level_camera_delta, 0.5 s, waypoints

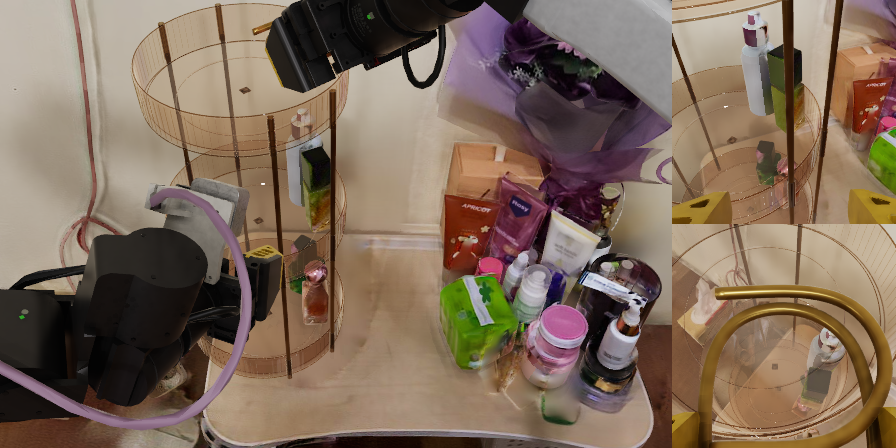R -10 309 543, -47 64 60, 78 -1 62, 69. L -90 458 440, 35 27 90, 93 1 -37, 47. Camera 806, 0 69 72, 100 0 0

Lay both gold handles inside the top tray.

R430525568504492504493 L500500500500500500501
